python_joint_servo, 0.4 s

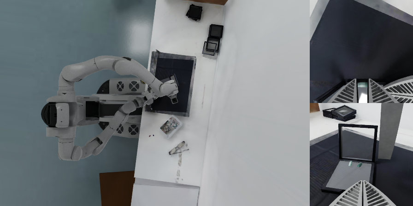R joints -75 -12 -48 -107 29 -41 -28, 553 156 24, 76 43 -50, 49 -87 0, 0. L joints -12 21 114 -64 -45 54 -55, 611 146 76, 4 -3 -100, -94 -35 -2, 17. Camera 495 112 2003, 0 -3 -100, 100 1 0
right.servo_j([-1.314, -0.206, -0.843, -1.861, 0.500, -0.707, -0.489])
right.gripper.move(0.000)
left.servo_j([-0.204, 0.366, 1.991, -1.110, -0.785, 0.948, -0.963])
left.gripper.move(0.017)

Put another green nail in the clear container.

left.servo_j([-0.162, 0.313, 1.875, -1.135, -0.789, 1.050, -0.890])
left.gripper.move(0.014)
